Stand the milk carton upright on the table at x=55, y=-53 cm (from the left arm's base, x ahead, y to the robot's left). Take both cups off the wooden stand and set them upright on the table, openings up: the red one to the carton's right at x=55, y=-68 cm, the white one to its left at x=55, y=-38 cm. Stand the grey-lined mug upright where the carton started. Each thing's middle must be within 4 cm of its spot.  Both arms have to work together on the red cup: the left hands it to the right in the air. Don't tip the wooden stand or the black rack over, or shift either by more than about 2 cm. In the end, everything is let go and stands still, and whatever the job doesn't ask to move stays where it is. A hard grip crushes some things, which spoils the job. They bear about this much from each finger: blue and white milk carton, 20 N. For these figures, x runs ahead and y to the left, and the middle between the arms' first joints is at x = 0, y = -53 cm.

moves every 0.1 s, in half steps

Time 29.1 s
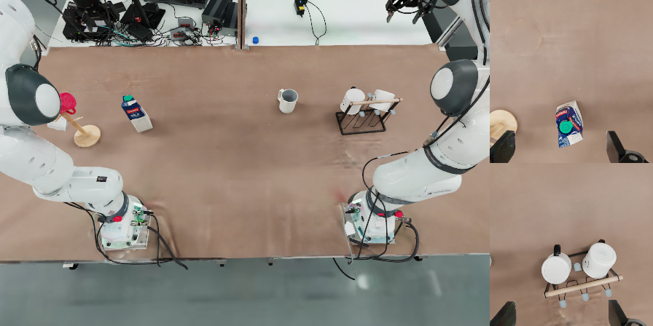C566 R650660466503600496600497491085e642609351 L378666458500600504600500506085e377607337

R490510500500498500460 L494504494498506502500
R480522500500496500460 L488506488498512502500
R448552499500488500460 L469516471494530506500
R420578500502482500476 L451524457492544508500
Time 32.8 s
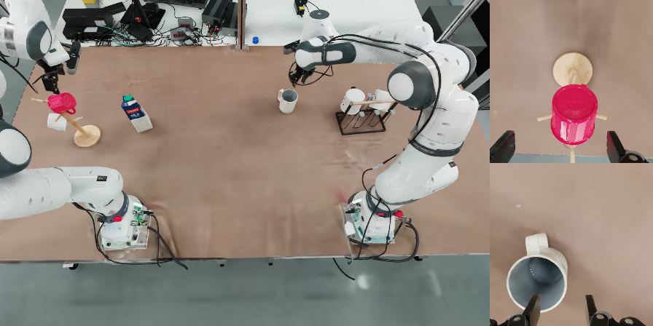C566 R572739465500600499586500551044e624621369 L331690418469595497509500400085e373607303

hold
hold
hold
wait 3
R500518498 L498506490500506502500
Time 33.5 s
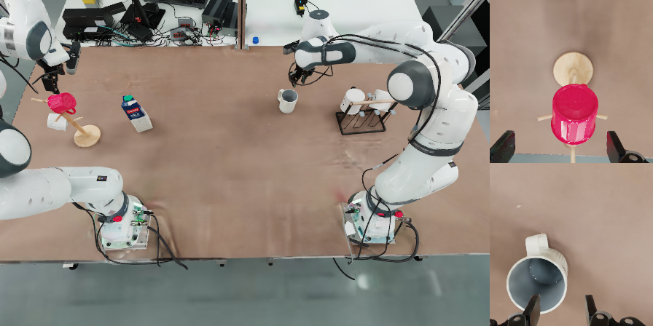C566 R572739465500600499586500551044e623621370 L331690418468595498508500400085e373607302

R500538498 L496514480500512502500
R500568498 L489538474500512502500
R498592500 L483560474502512502500
R498594502 L476578479502508502500
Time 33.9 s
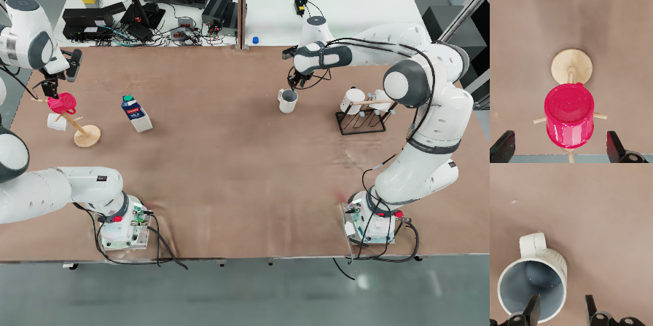C566 R572748465501600498585500552044e623624373 L329695416467594500502500400085e372608300

R500586502 L474588485
R500568500 L474578491
R502552502504504500500 L474568495
R504528502506504500500 L472556501
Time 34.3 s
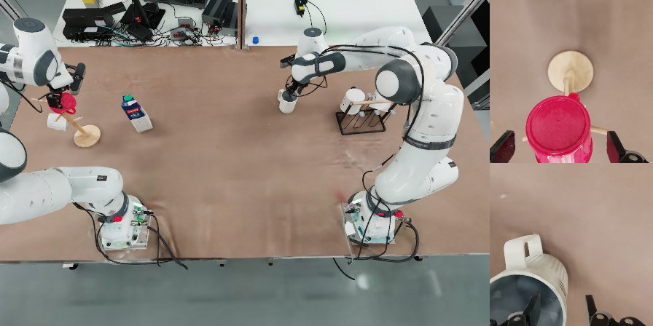C566 R572759465501600497585501553044e621629378 L327707413467594502499502400085e372608299

R504512502506504500500 L472550505
R504502502506504500500 L476536507496494502500
R506498500504506498500 L480524510496494502500
R506498500504506498460 L484514510496494502460
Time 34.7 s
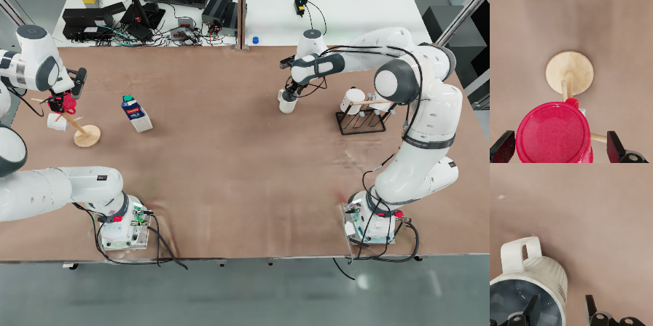C566 R571760465500600497585501553043e621629379 L325711413468595502499502400085e371607301

R506498500504506498460 L484508510496494502460
R506498500504504498460 L484506510496494502460
R506498500504504498473 L484506510496494502460
R504498500504506498488 L484506510496494502460
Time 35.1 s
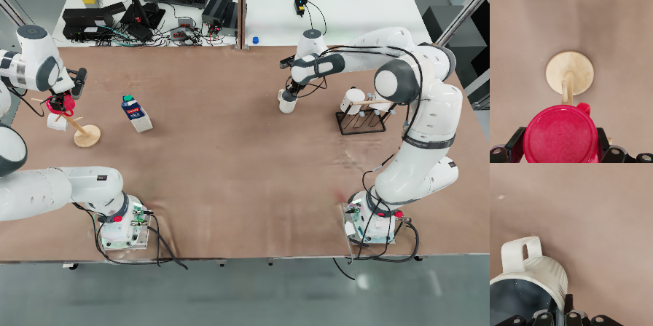C566 R571760465500600497585501553006e621629379 L325711413468595502499502400066e371607301

R506500498504506498494 L484506510496494502460
R506500498504506498494 L484506510496494502460
R506500498504506498494 L486506508496494502490
R506500498504506498494 L488506508
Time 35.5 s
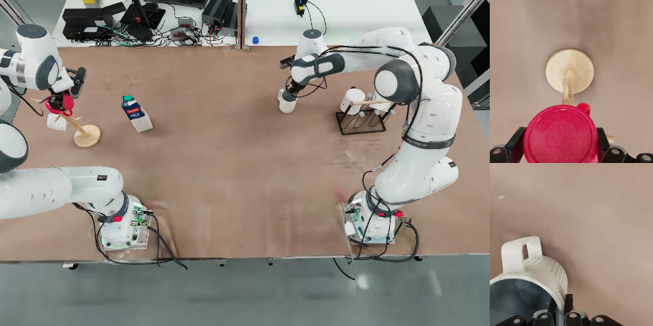C566 R571760465500600497585501553006e621629379 L324711414467594501499501400066e371607303

R506500498504506498494 L494506504
R506500498504504498494 L498504502
R506500498504504498494
R506484498504504498494 L510488498
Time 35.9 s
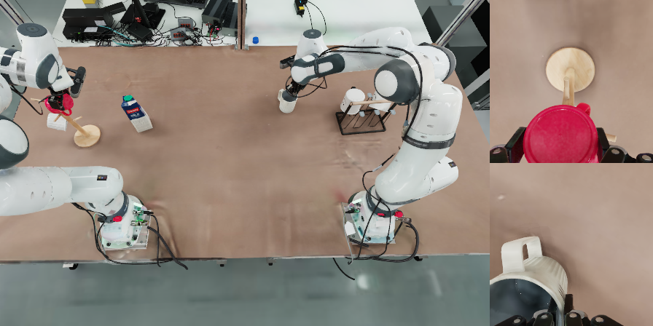C566 R571760465500600497585501553006e621629378 L323711415467594501500501400066e371607305

R506466498504504500494 L520470496
R502434496 L552442497
R498402492 L582416498
R467394465502498498495 L614406501502484492490
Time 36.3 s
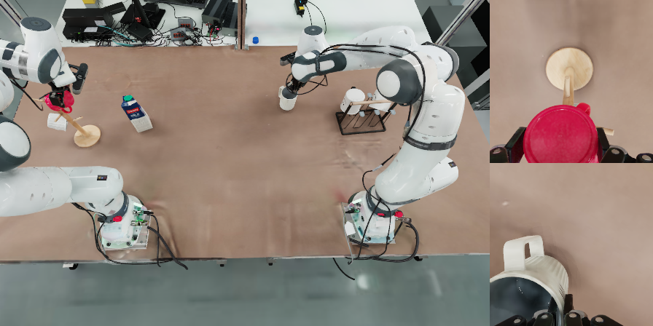C566 R571754466500600499585500553005e621627376 L328706416465594498501499400066e372607304

R433396436500492498495 L634404499502472486490
R392424404500486500495 L636420499503450476490
R367452383500482500495 L632434503501430470490
R359476373498480498495 L628446509501418466490
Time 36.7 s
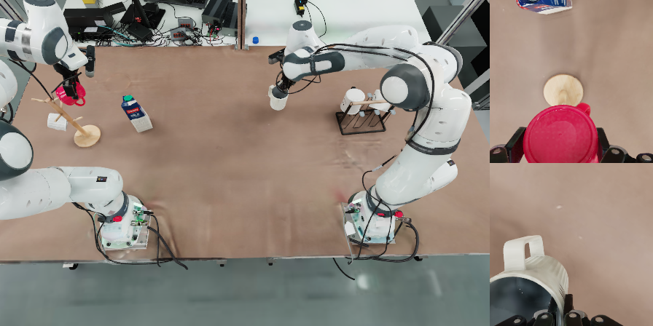C566 R554744456500600500580501560005e618623370 L345696416475597493527499404066e374607304

R363488371498480498495 L626454519497412464490
R369490377500480496495 L625460525495410462490
R371492385500480498495 L627460529493410462490
R370492389500480498495 L627460527491410462490
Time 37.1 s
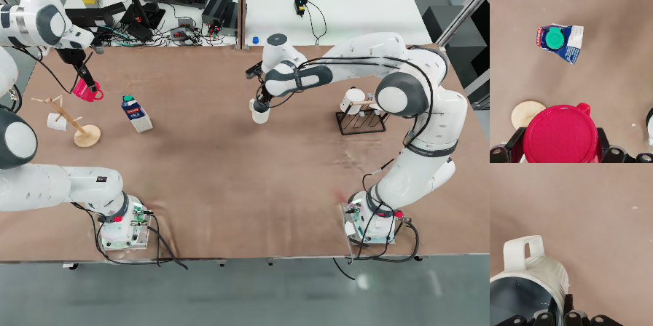C566 R531743437500600499572500569005e611623366 L362691418498599486567491426066e374606310

R364494393500480498495 L629456525491412462490
R358498397500480498495 L630456523485412462490
R352500399500478498495 L630456521481412462490
R350506401498478498495 L632458521473414461490
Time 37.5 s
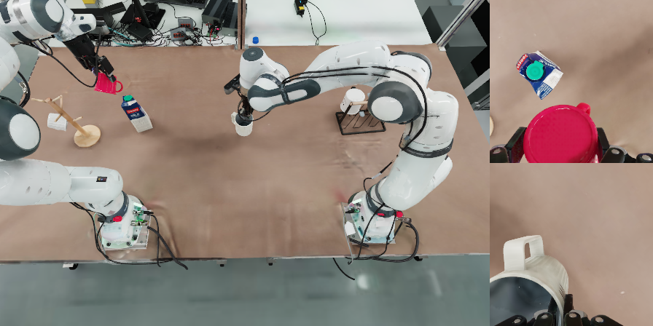C566 R510743419500600500563500578005e604626363 L379687422523596485590474465066e375605314

R350510403498480498495 L632460521469416461490
R372524421498484498495 L632464523461420461490
R391536438500488498495 L630466523455422461490
R433554466500492498495 L628470523449426459490
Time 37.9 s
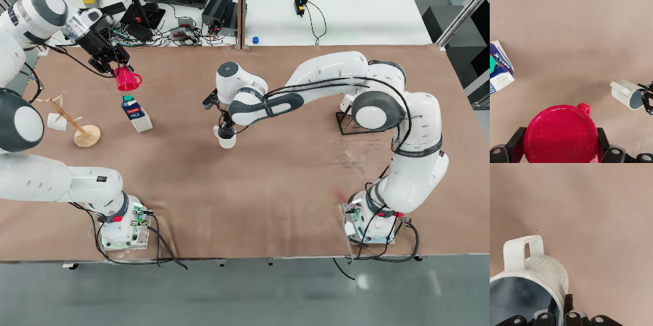C566 R491746406501600500555499584005e594633363 L397684425546587484589455511066e375605319

R462566487 L628472523445430457490
R484564502 L626474523441436455490
R490558508 L624476523437440455490
R490544506 L620478521435444453490
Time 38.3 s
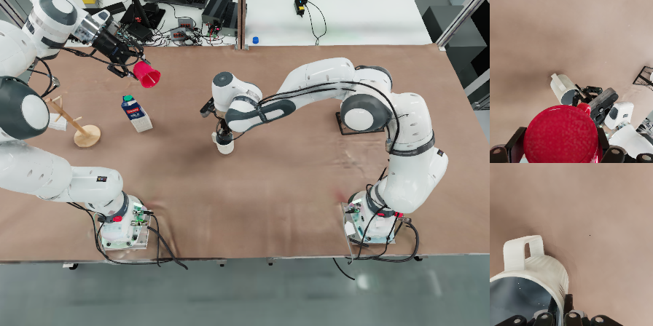C566 R490756405502600499553499585005e590639365 L415684428569570481567449554066e375606327

R488536502 L618480521433446450490
R488520500 L616482517431448450490
R486508500 L616482515431450448490
R488500500 L616482513431450448490
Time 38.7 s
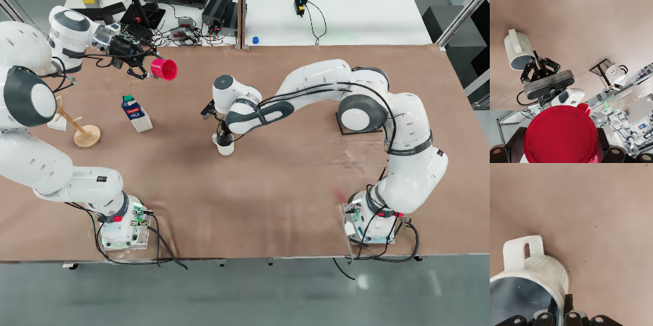C566 R490759406502600499553500585005e589640366 L431684433588544483536461585066e376607335

R488500500 L616480511431450448490
R488500498 L610482511433452452490
R488500498 L602484512437454455490
R488500498 L580482508453464465490
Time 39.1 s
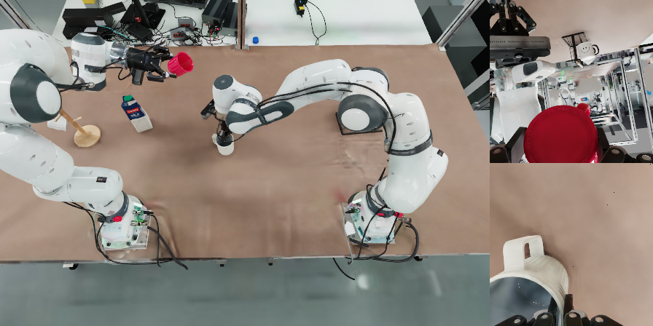C566 R490759406502600499553500585005e589640366 L446684436598518495507488599066e377608338

R488500500 L560482503465474473490
R488500500 L536478501480484484490
R490500500 L522474503490488490490
R492502500 L514474502494492492490
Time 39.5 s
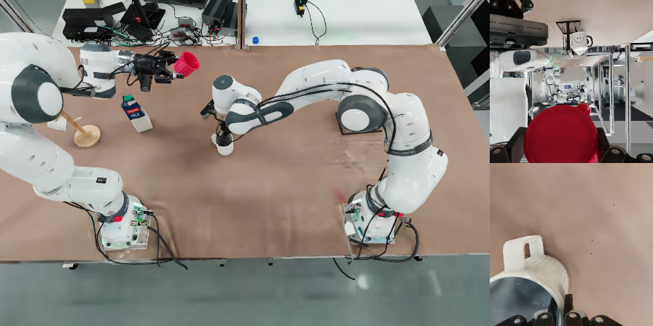C566 R489759405502600499553500584005e589640366 L450685436599512500500499600066e378608339

R492502500 L514474500498494494490
R494502500 L514474498498494494490
R494500500 L514474498498494494490
R496500500 L514474498498494494490
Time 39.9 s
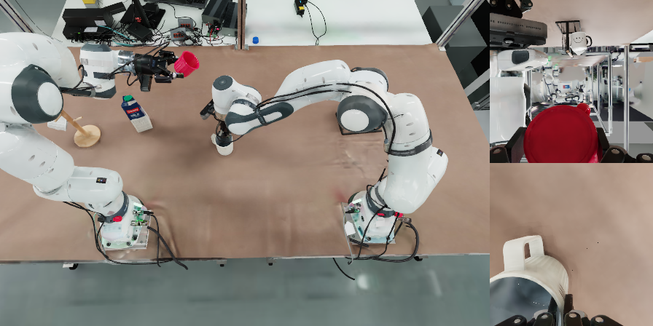C566 R489759405502600500554499584005e589641366 L450685436599512501499499600066e378608339

R496500500 L514474498500496494490
R496500500 L514474498500496494490
R496500500 L514474498500496494490
R496500500 L514474498500496494490
L514474498500496494490
L514474498500496494490
L512476496500496494490
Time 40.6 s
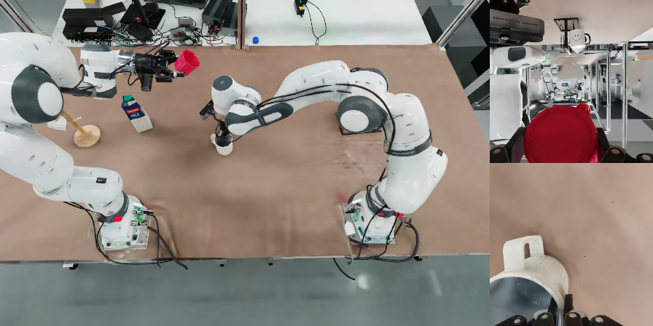C566 R488759405501600500554499584005e588641365 L451684437599510502498500600066e378608339

L508480494
L504484492
L500488492
L498488490
L498488490
L498488490
L498488490
L498488492
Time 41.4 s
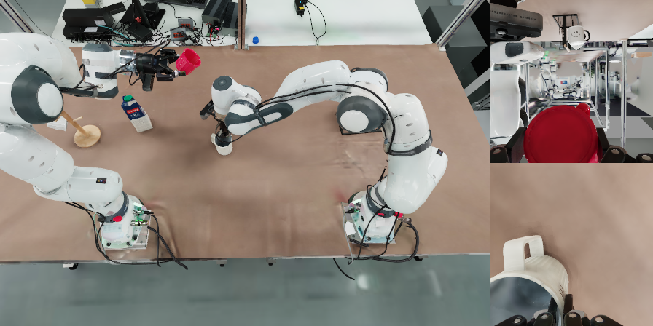C566 R488759405501600500554499584005e588641365 L452683437600509502498500600066e378608338

L500490492
L500492494
L500496496
hold
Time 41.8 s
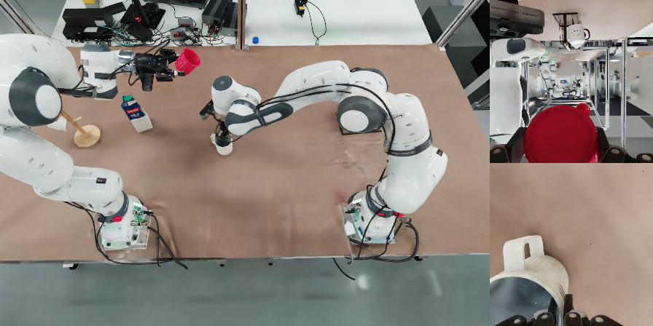C566 R488759405501600500554499584005e588641365 L452682436600509503497499600066e378607337

R500500500498500500535
R500500500498500500535
R500498500498500500535
R502498498498500500522
